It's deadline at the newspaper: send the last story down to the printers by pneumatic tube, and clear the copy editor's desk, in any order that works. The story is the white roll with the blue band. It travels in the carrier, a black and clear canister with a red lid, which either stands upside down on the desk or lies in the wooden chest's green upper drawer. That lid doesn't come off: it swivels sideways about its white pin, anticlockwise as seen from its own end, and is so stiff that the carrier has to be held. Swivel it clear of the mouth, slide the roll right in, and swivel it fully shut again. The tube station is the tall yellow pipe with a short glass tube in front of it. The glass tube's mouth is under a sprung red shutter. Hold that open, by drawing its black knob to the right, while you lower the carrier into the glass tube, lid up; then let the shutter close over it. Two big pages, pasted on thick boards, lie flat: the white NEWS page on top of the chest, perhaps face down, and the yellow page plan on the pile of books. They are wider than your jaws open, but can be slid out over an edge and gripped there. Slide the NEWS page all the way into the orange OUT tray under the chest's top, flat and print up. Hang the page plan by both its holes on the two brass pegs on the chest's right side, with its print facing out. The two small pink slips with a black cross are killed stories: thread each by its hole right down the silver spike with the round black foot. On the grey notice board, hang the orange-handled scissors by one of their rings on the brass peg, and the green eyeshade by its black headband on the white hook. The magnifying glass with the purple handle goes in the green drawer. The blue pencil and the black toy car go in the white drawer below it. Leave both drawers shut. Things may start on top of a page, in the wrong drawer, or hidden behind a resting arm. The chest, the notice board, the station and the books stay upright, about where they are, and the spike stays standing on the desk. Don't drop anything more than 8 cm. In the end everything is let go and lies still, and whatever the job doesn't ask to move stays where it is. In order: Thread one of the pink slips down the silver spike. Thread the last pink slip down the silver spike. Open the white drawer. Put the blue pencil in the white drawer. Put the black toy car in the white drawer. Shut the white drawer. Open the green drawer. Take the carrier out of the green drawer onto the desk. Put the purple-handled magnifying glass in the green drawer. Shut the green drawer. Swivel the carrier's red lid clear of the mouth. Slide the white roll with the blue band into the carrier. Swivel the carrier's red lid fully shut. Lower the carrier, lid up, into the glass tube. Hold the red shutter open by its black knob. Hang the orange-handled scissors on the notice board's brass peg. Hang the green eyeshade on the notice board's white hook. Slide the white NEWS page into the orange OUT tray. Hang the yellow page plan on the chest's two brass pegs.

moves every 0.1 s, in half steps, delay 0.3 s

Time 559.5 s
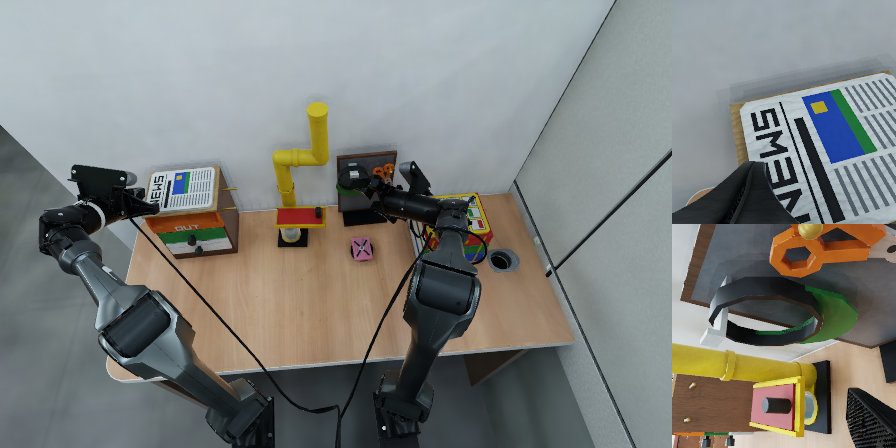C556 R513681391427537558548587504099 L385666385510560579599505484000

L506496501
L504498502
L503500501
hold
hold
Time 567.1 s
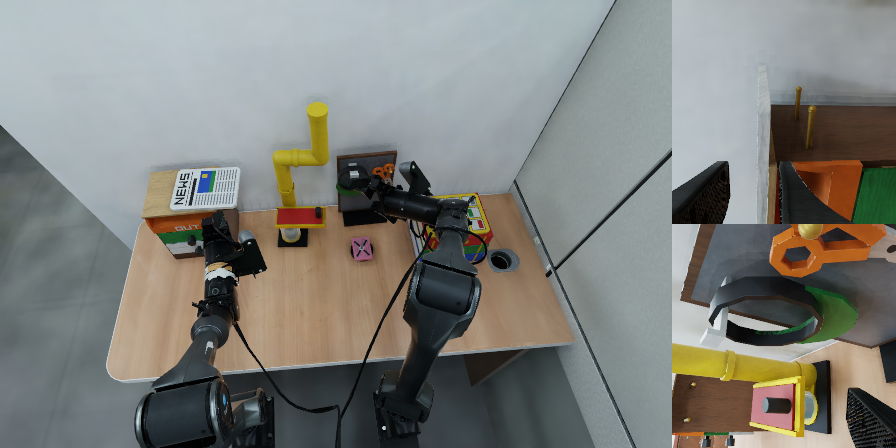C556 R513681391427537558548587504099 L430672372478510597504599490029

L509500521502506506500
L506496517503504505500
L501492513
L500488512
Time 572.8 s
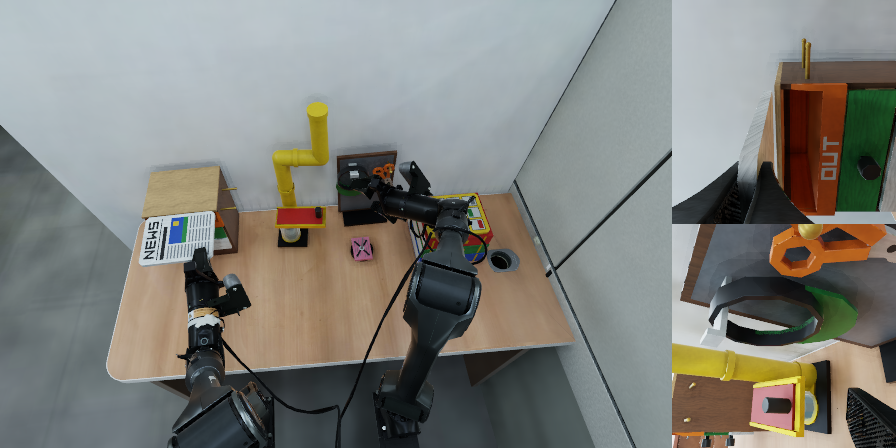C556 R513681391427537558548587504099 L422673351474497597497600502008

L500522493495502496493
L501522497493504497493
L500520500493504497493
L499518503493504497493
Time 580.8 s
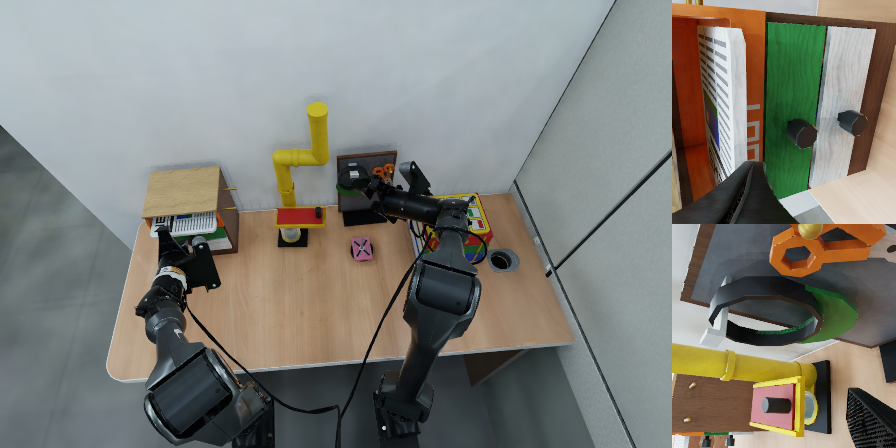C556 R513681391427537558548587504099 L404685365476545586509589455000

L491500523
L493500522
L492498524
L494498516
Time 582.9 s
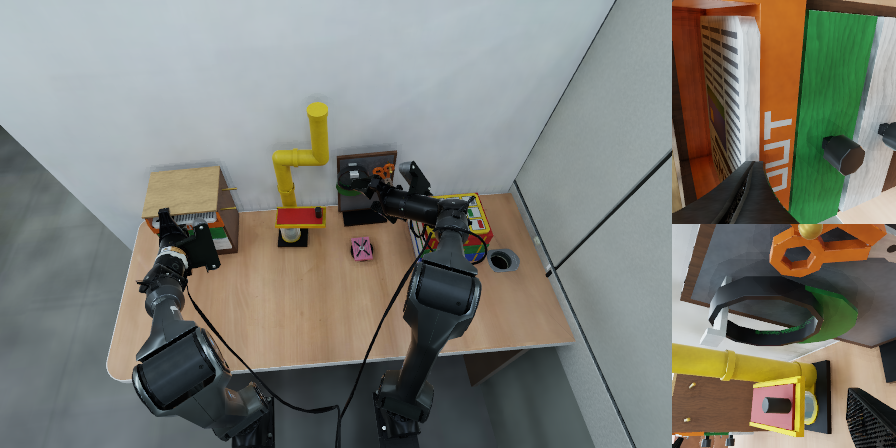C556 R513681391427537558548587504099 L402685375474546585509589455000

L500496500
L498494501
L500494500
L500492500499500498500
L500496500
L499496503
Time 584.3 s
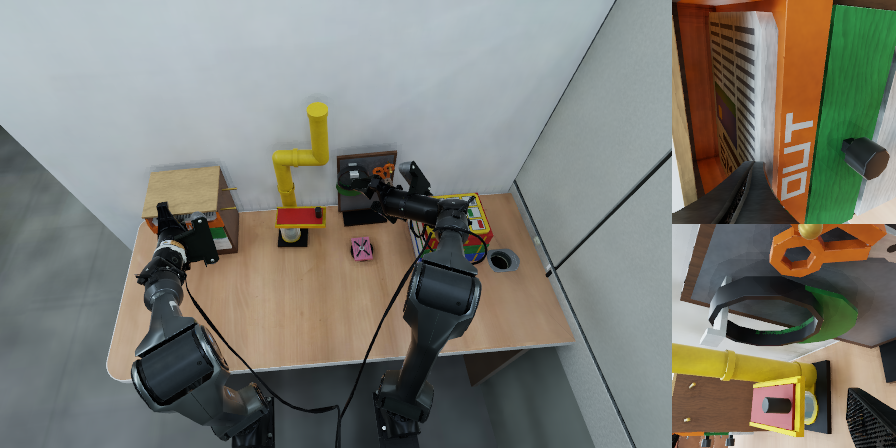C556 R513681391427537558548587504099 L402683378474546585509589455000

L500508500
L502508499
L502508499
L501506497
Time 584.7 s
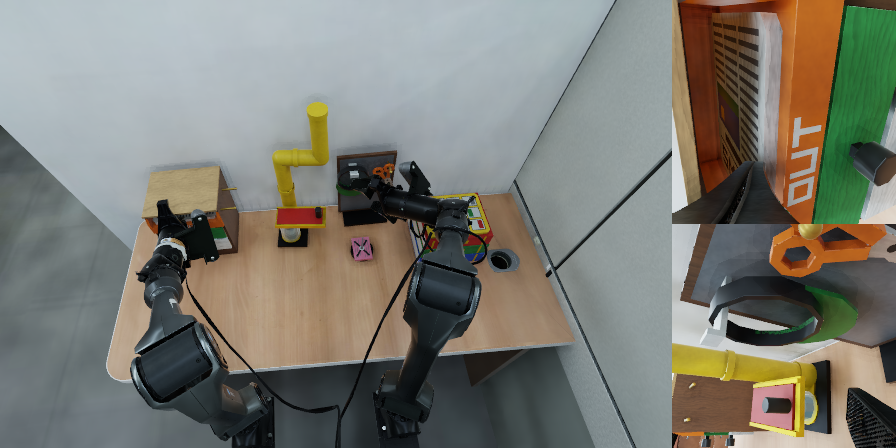C556 R513681391427537558548587504099 L402683379474546585509589455000

L501506497
L501506497
L502506499
L502504499
L501504497
L502504499
L500504500
hold
L502504499
L500504500
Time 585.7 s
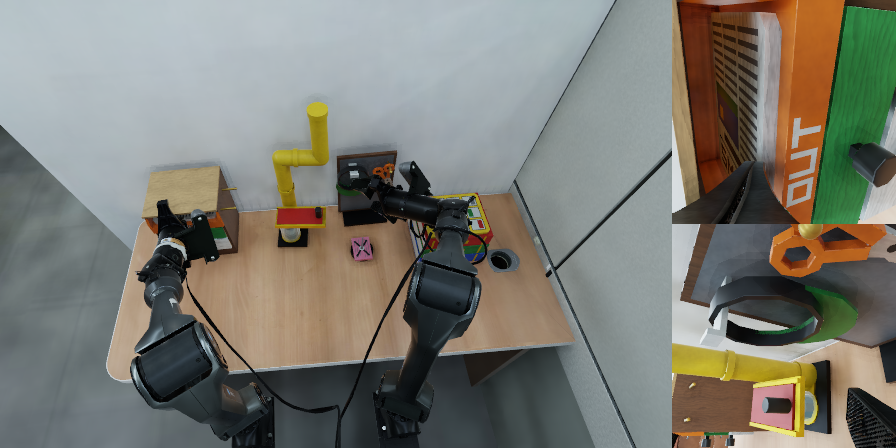C556 R513681391427537558548587504099 L402683379474546585509589455000

L500504500
hold
R510502501503498493500 L502502492
R521502503508498487500 L504502483
R542504506517494475500 L504500466
R560504509524492463500 L505492452
R571506511525490458500 L503484453
R575510509524490456500 L501480461
R576512508524490456500 L502472470507502503500
R578516507523490454500 L503470472508502502500
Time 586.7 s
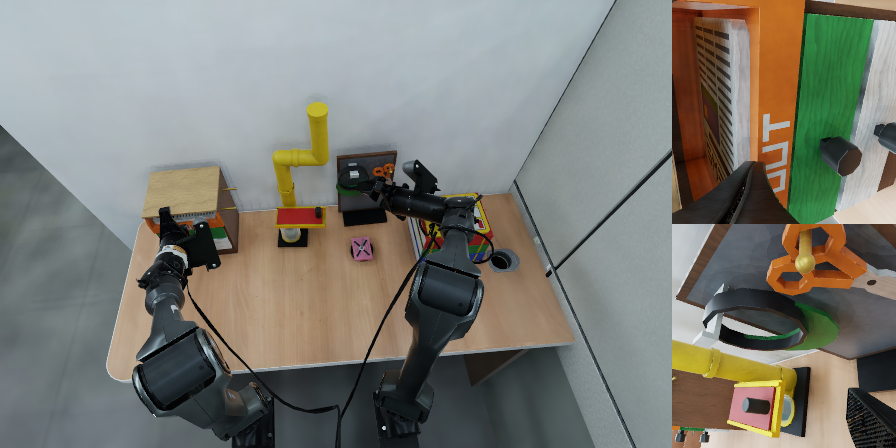C556 R520680391431542559561577516099 L403686373474549583510587452000

R583516506521488455500 L504472473508500502500
R584514505520490454500 L505472475508500502500
R588514503519490452500 L502474484508500502500
R587512501517488453500 L502474492508500502500
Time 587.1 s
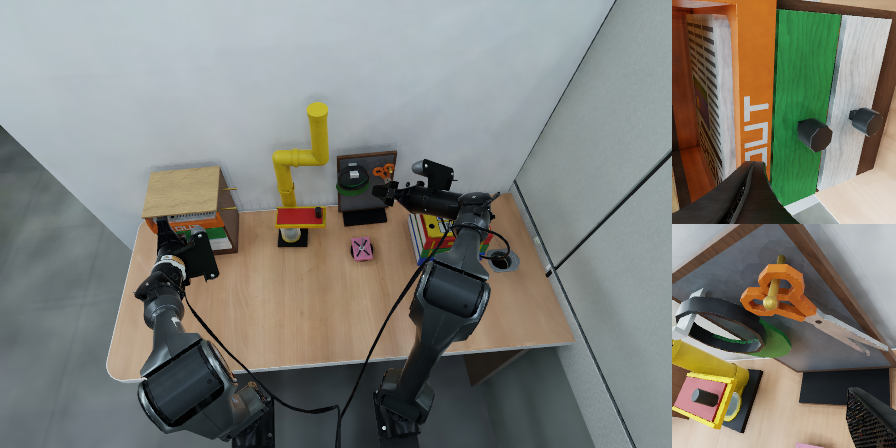C556 R533681392439551561577555531099 L403685367474549583509587452000

R590512499516488451500 L501476497508500502500
R592512498514488452500 L500476500507500503500
R594512494513488451500 L500476500507500503500
R596510493512488452500 L499474498508500502500
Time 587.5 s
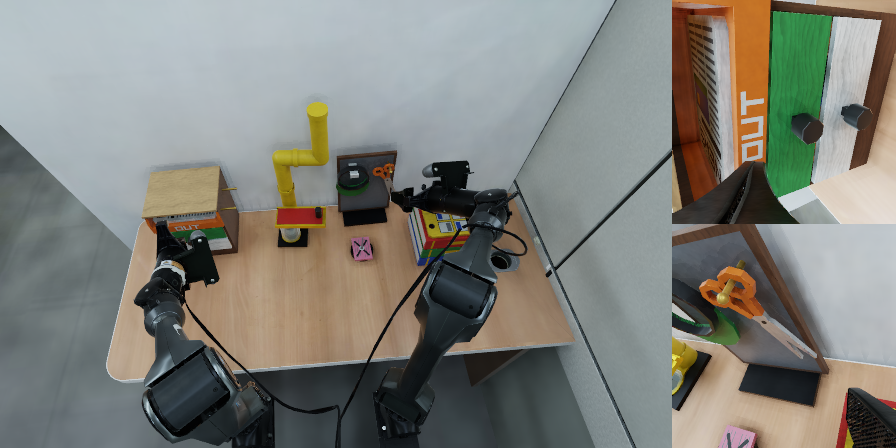C556 R544682392447558562585534541099 L404685366474549584509587452000

R598510489511488450500 L497478499506500501500
R592508488508488454500 L498486501
R570508490507492467500 L499492503
R561506494504494473500 L499492503
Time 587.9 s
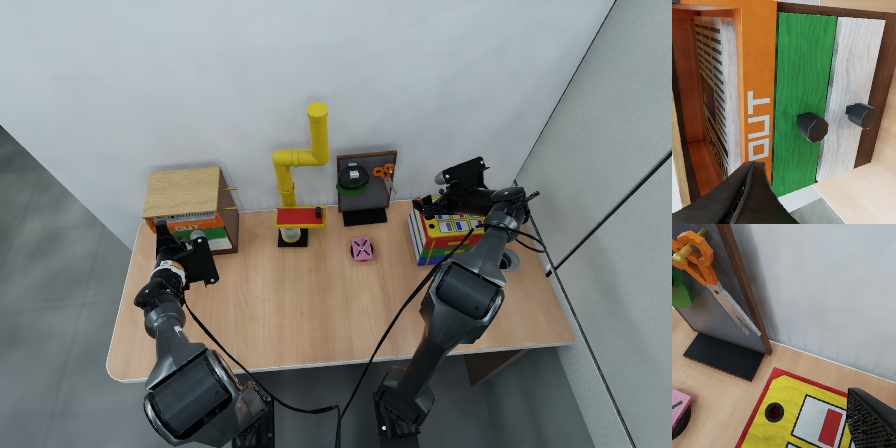C556 R559682390459567563586505551099 L404683366474547585509588454000

R555506493503494475500 L499494503
R553504494502496477500 L498494501
R548504493501496480500
R540506496501498483500
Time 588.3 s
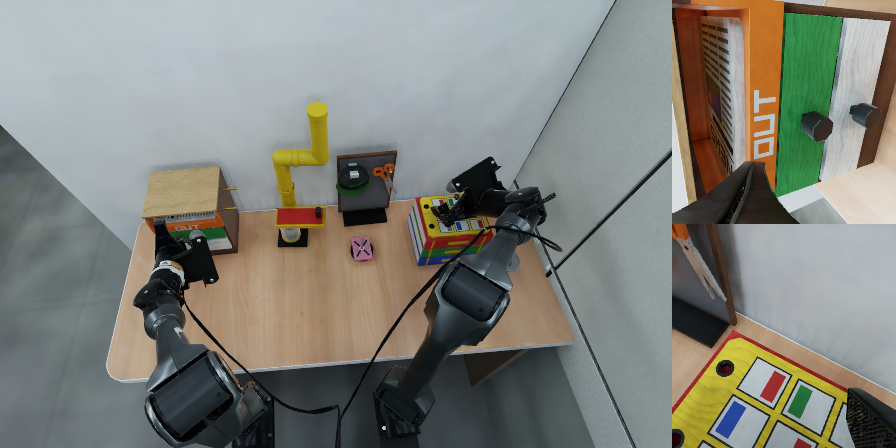C556 R566682388466570563583492555099 L404682366474546585509588454000

R534506497500498486500
R532506498501498487500
R532504498502500489500
R534502497502500489500
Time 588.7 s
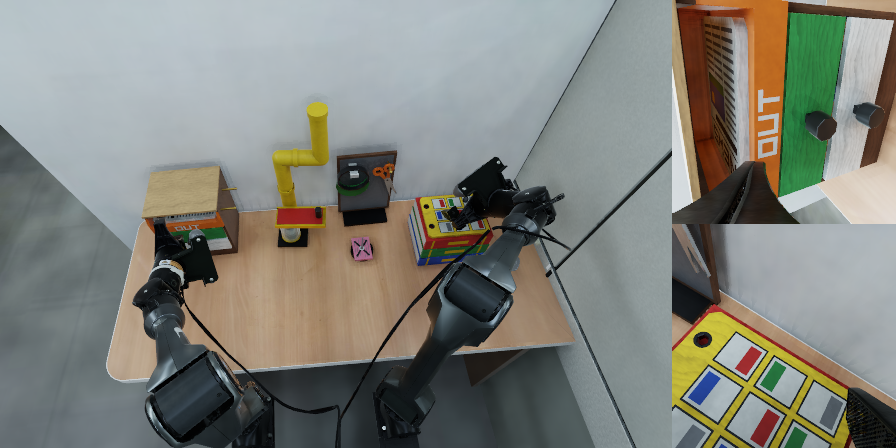C556 R571682387470573562580484557099 L404682366474546585509589454000

R532502498501500487500
R526504500501502490500
R520504501501502494500
R518504502
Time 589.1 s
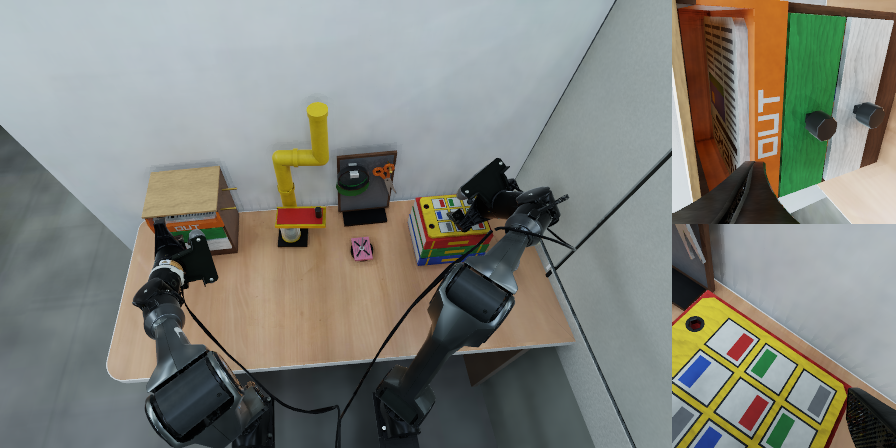C556 R574682386473574562578480559099 L404682366474546585509589454000

R516504502
R514502503
R514502503
R512502504
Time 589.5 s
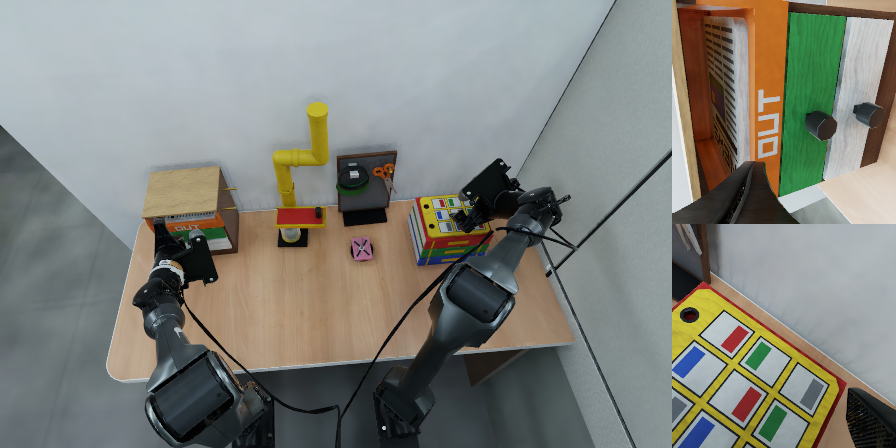C556 R575682386474574562578478559099 L404682366474546585509589454000

R508502502
R504500502
hold
hold
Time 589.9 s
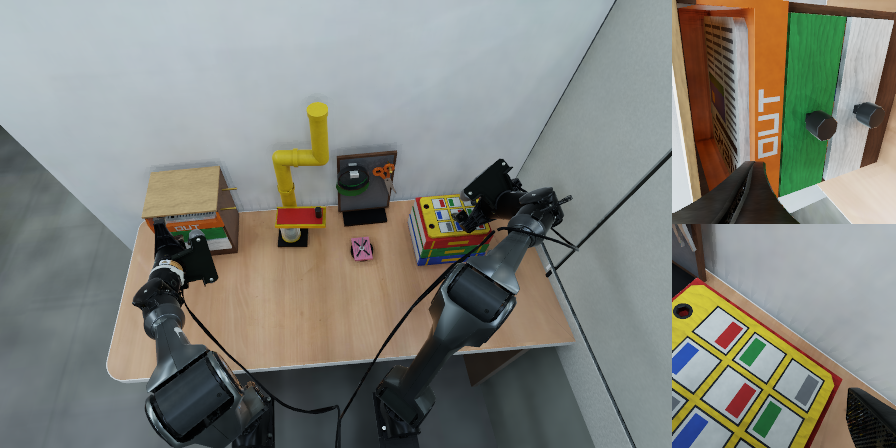C556 R576682386475574562578478558099 L404682366474546585509589454000

hold
R501502497498506504500
R501504497498512508500
R501506494497524514500
R501508490494534520500
R500504488495540525500
R500502488496542527500
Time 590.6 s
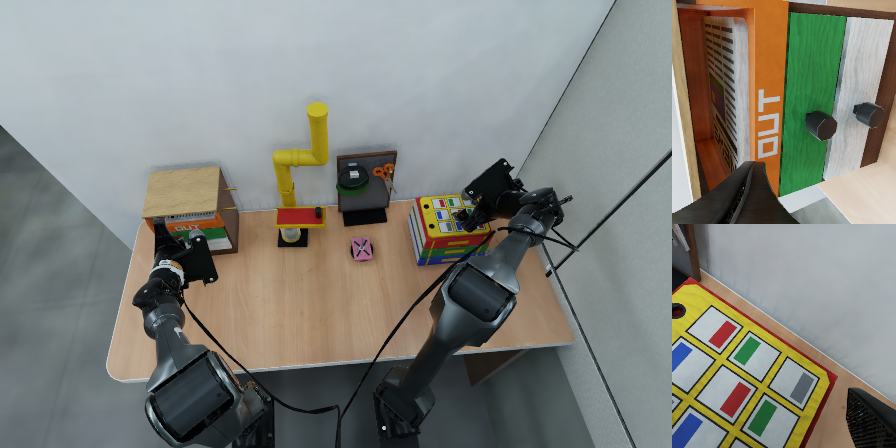C556 R577683386476574563581479555099 L404682366474546585509589454000

R500500488497542525500
R501500490497542525500
R501500490497542525500
R501500490496542527500
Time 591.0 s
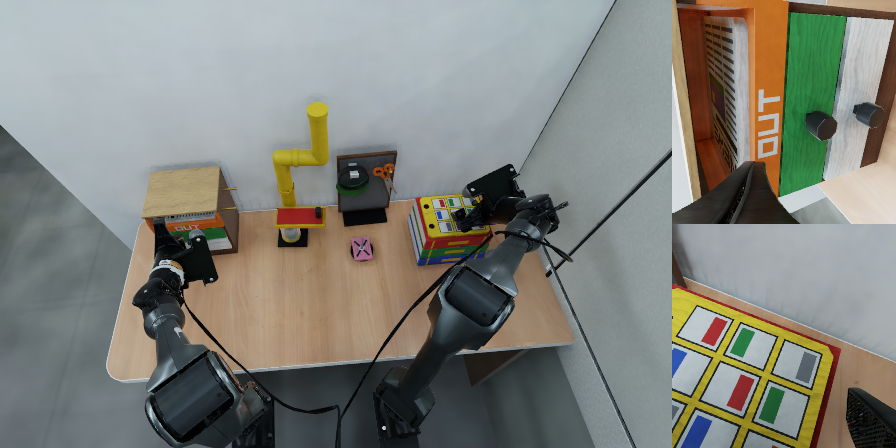C556 R578685384481574565593492536099 L404682366474546585509589454000

R500502488496542527500
R498502489496542527500
R496502491497536521500
R496502491498528516500
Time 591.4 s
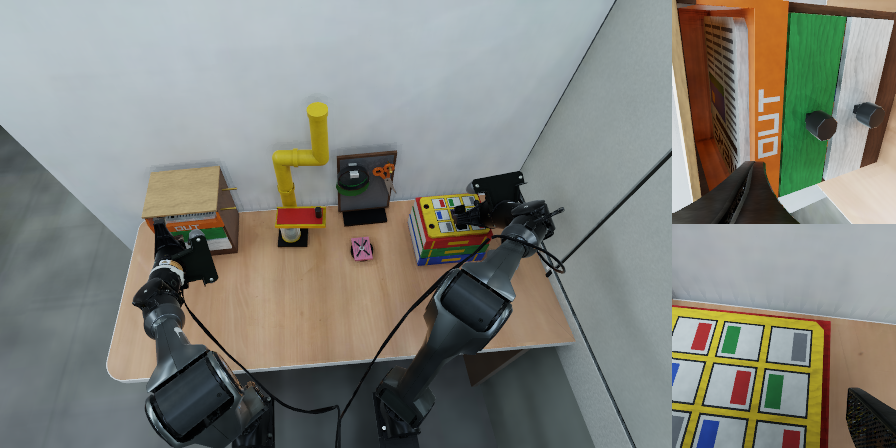C556 R579686382487573567599508510099 L404682366474546585509589454000

R496500493498516508500
R494498494499506506500
R493498497
R492498498
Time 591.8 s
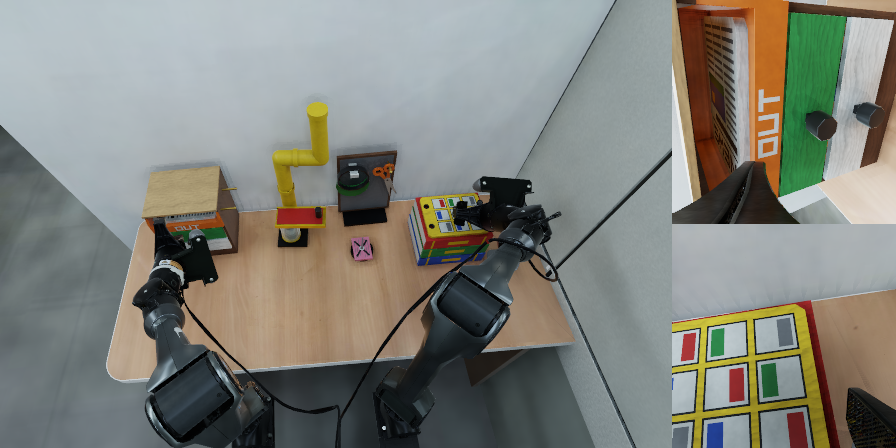C556 R579687381491573567599516495099 L404682366474546585509589454000

R489496498
R489496498
R492498498
R493500497
R493502497
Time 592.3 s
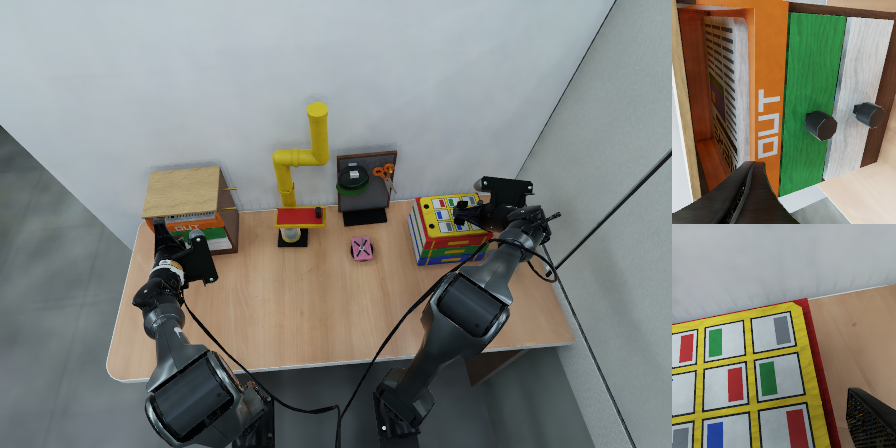C556 R579686381492573568599516494099 L404682366474546585509589454000

R494502499
hold
hold
hold
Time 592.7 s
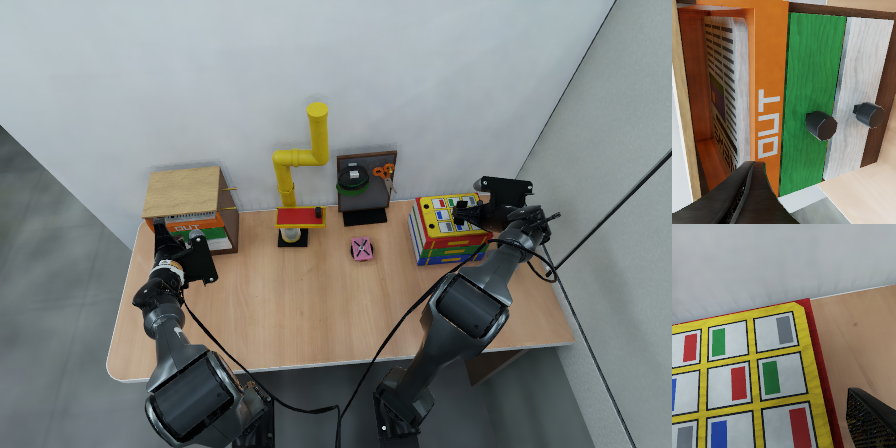C556 R579686381491573567598517495099 L404682366474546585509589454000

hold
R497506499
R497510499501500497500
R496518500
R499520503
R503518505
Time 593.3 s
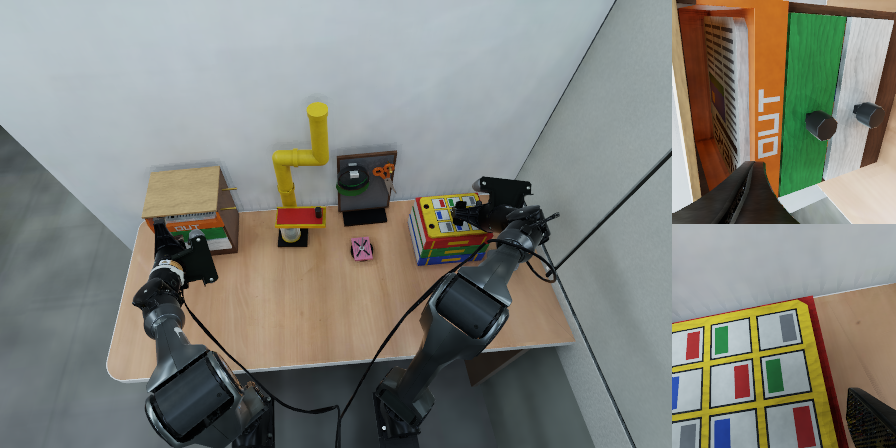C556 R578687380490574566598518495099 L404682366474546585509589454000

R504518507
R505514508
R507512507
R500510507502504499500
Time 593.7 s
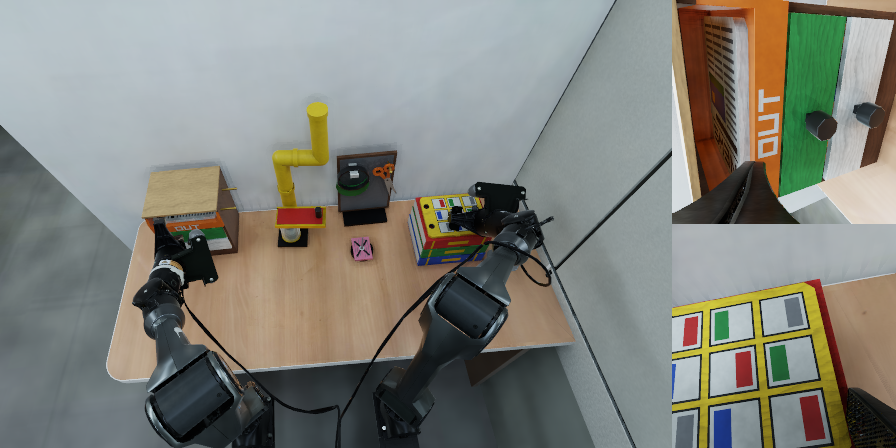C556 R577691380491574566599516495099 L404682366474546585509589454000

R493508504
R483508504503512501500
R476504504503520501500
R469502503503526501500
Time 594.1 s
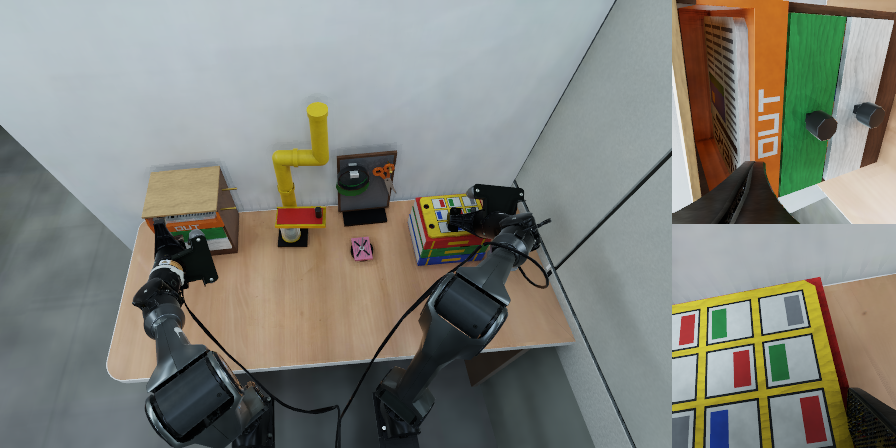C556 R576692380492574566599516495099 L404682366474546585509589454000

R467502505502528503500
R469504503501530502500
R472504504500530500500
R472504504500530500500
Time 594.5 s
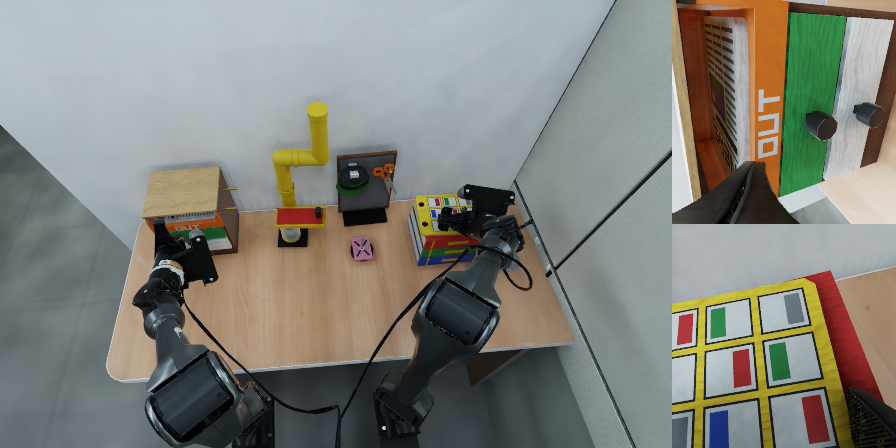C556 R571692380499574568597516484099 L404682366474546585509589454000

R472504504500530500500
R473502506503532501500
R472502509503532501500
R473502510503530501500
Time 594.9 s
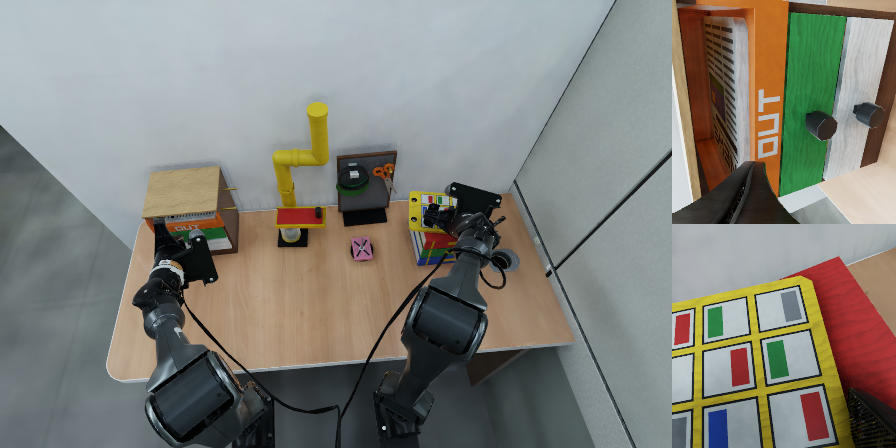C556 R565693380510574567594516468099 L404682366474546585509589454000

R473500513503530501500
R479498511503526501500
R483498511503520501500
R493500507502510499500
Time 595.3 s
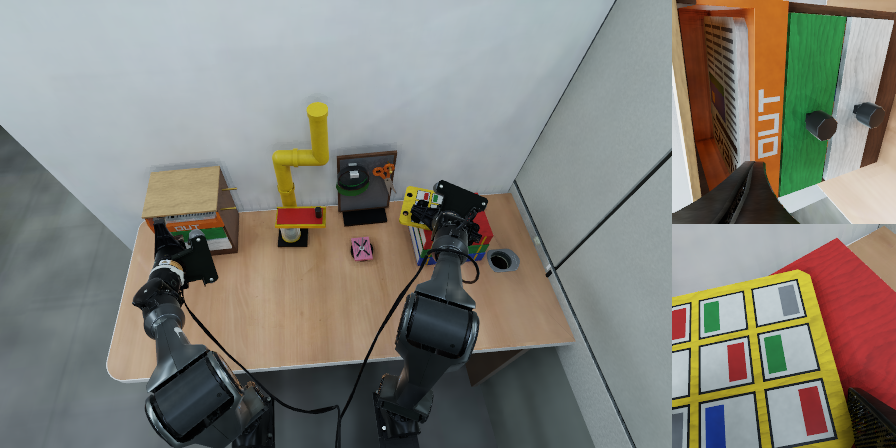C556 R559693381521575563587515453099 L404682366474546585509589454000

R497500507
R500488504
R500478504
R501462497501492497500
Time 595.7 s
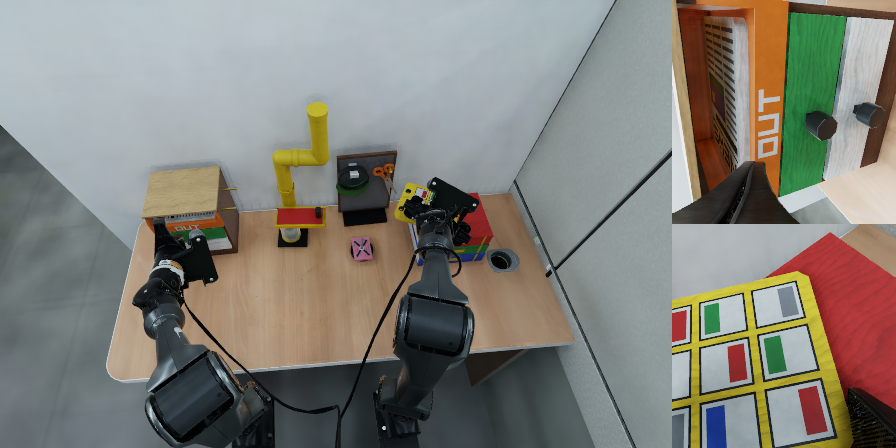C556 R557693381527574562582516445099 L404682366474546585509589454000

R499446491504484495500
R499446479506468494500
R503454467505460492500
R503462460505452490500
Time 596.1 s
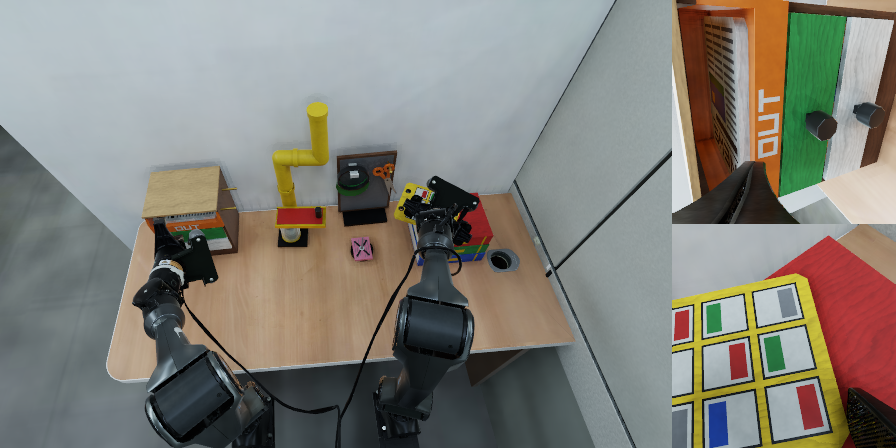C556 R556689380525574562584514448099 L404682366474546585509589454000

R501470457502450489500
R499472455502450489500
R499470455504450488500
R499470455505450490500
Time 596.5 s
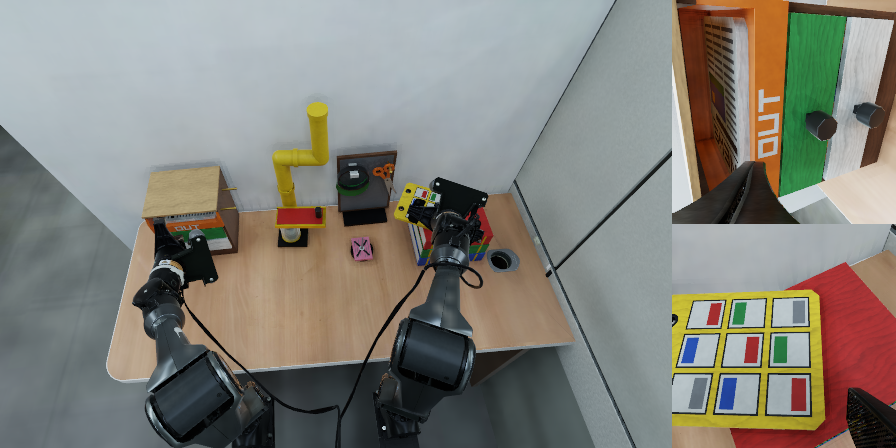C556 R557682374512572568595512470099 L404682366474546585509589454000

R499472458503452491500
R499478472503464493500
R499472472505464492500
R503466467505460490500
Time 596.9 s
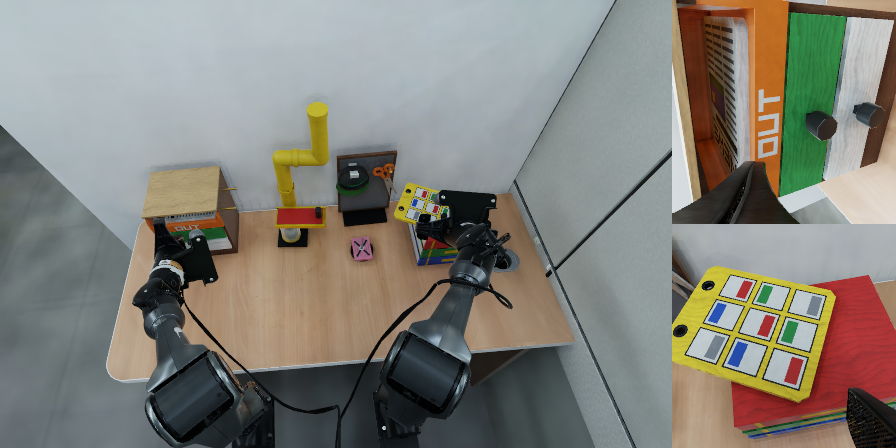C556 R557678365495572570600507501099 L404682366474546585509589454000

R503468472506466491500
R501472480507474493500
R503478486507480496500
R505482492505486497500
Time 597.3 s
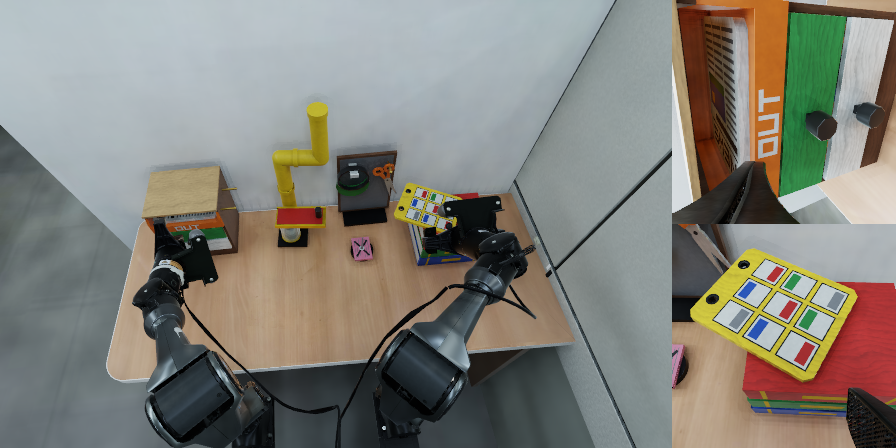C556 R558675360484572568598503520099 L404682366474546585509589454000

R504484500505494497500
R505488504
R506490506
R506490506
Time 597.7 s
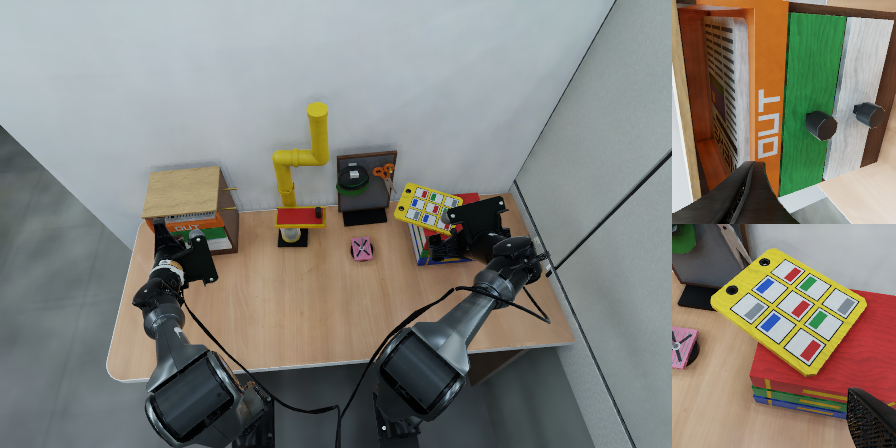C556 R558673358481571568596501527099 L404682366474546585509589454000

R506490506
R506492506
R503494505
hold
hold
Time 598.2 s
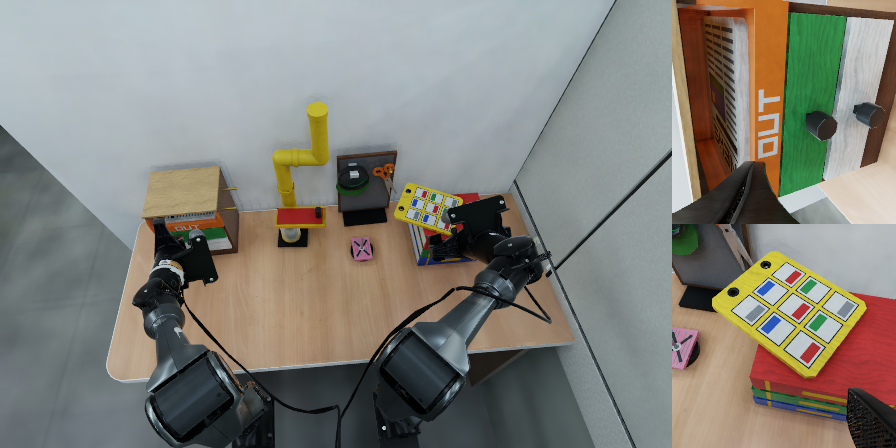C556 R558672358481570568596500527099 L404682366474546585509589454000

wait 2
L515498505505500492514
L529496508507502486506
L553494511513502472500
L577494517515502461500
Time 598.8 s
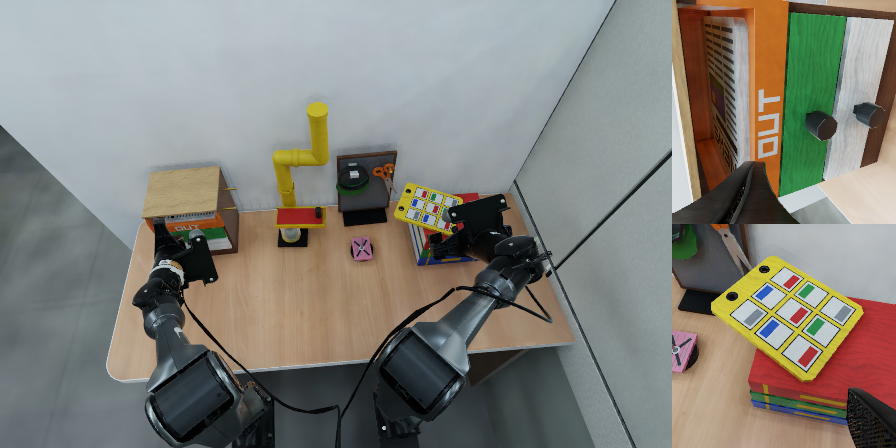C556 R558672359481570569596500527099 L404681366474546585510589455006

L589496516516504454506
L591494515516504451506
L590494513515504450507
L587494513514504448505
